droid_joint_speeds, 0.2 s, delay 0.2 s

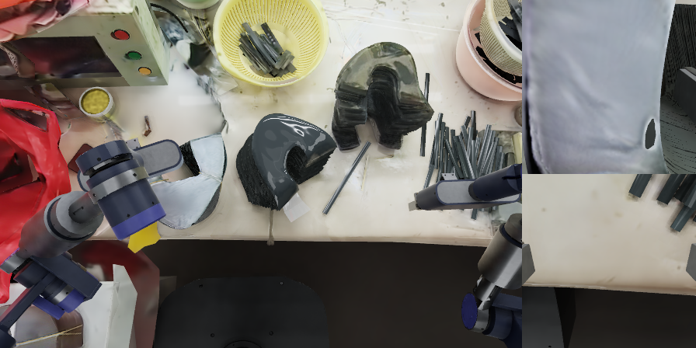R joints 118 -68 -69 -104 14 138 -4, 416 -478 88, -1 -1 -100, 1 -100 1, 90. L joints 33 96 -50 -89 -22 134 -81, 487 171 190, 21 16 -96, 34 -94 -8, 73. Camera 308 -52 845, 25 -2 -97, -3 -100 2

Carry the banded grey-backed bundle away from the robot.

[0.00, 0.00, 0.00, 0.00, 0.00, 0.00, 0.00, 0.01, 0.00, 0.00, 0.02, 0.01, 0.00, 0.00, 0.02, 0.83]
